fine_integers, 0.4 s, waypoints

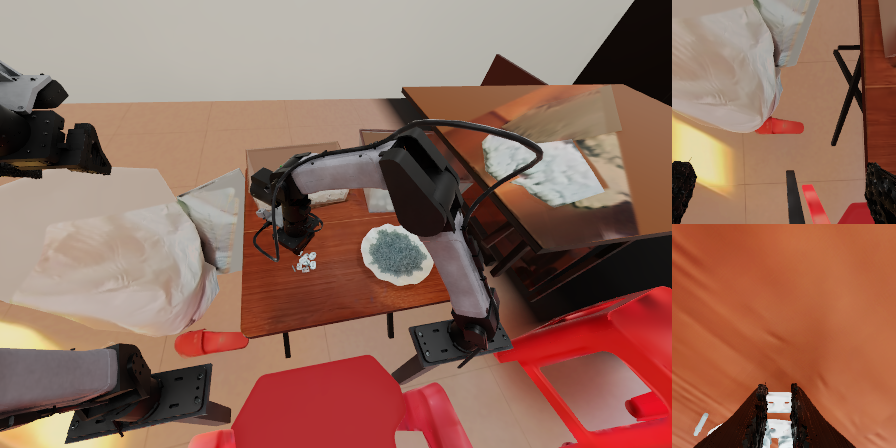R 278 17 11, -1 1 -100, 72 -70 -1, 16. L 273 348 306, 44 -2 -90, -3 -100 1, 94. Camera -104 28 577, 62 -17 -77, -19 -98 7
27844,1675,1125,-28860,-12186,65,1551,27296,34751,30585,30445,-441,7029,9400

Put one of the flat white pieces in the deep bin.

27610,1516,8125,-28900,-12205,48,1211,27291,34748,30588,30443,-442,7029,9400
